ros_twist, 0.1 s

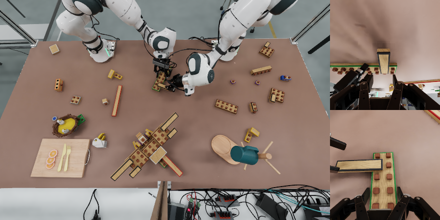R 221 -17 13, 46 -20 -87, -41 -91 0, 71. L 315 35 79, -28 -65 -70, 92 -40 0, 51. Camera 827 28 939, -34 -2 -94, 0 100 -2

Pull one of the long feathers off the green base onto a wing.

right_twist: {linear: {x: 0.003, y: 0.003, z: 0.003}, angular: {x: 0.00, y: 0.00, z: 0.00}}
right_gripper: {position: 0.067}
left_twist: {linear: {x: 0.000, y: 0.000, z: 0.000}, angular: {x: 0.00, y: 0.00, z: 0.00}}
left_gripper: {position: 0.051}
